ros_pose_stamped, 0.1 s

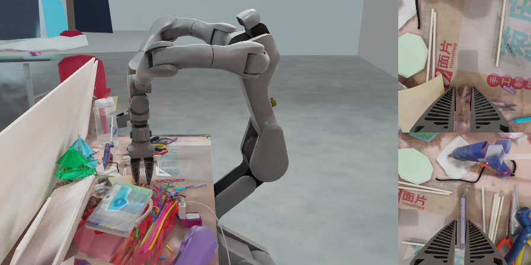R 273 -173 36, 1 0 -100, 13 -99 0, 20. L 267 32 16, 0 0 -100, -100 -6 0, 35. Base. Camera 274 1745 845, -13 -93 -34, -99 14 0
right_pose: {position: {x: 0.2729, y: -0.1734, z: 0.0357}, orientation: {x: -0.998, y: -0.065, z: -0.003, w: 0.000}}
right_gripper: {position: 0.0205}
left_pose: {position: {x: 0.2668, y: 0.0317, z: 0.0159}, orientation: {x: -0.729, y: 0.684, z: 0.000, w: 0.001}}
left_gripper: {position: 0.0345}
base: {forward: 0.0000, left: 0.0000, turn_left: 0.000}

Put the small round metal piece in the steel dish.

right_pose: {position: {x: 0.2729, y: -0.1737, z: 0.0356}, orientation: {x: -0.998, y: -0.066, z: -0.003, w: 0.000}}
right_gripper: {position: 0.0203}
left_gripper: {position: 0.0330}
base: {forward: -0.0001, left: 0.0000, turn_left: 0.000}
